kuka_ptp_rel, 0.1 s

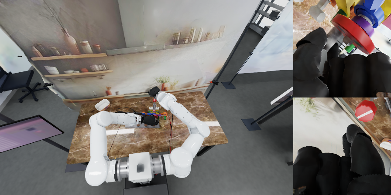R joints -22 -43 50 -114 -37 1 65, 510 -139 470, 17 28 -94, -97 -15 -21, 0, tips 23 -139 197, 22 -143 178, -24 -127 100, -12 -128 91, 9 -120 81. L joints -15 -84 57 -86 33 18 54, 402 -144 228, 21 -50 -84, -10 -86 49, 15, tips -17 131 201, -10 148 189, -28 125 101, -16 123 93, 2 118 87. Camera -116 -40 1262, 62 -4 -79, -9 -100 -2

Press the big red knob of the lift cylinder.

R: PTP_REL {A1 -0.06, A2 0.00, A3 0.00, A4 -0.01, A5 -0.11, A6 0.00, A7 -0.09}
L: PTP_REL {A1 -0.15, A2 -0.35, A3 -0.27, A4 0.05, A5 -0.25, A6 -0.15, A7 -0.36}
L: GRIP(0.0)
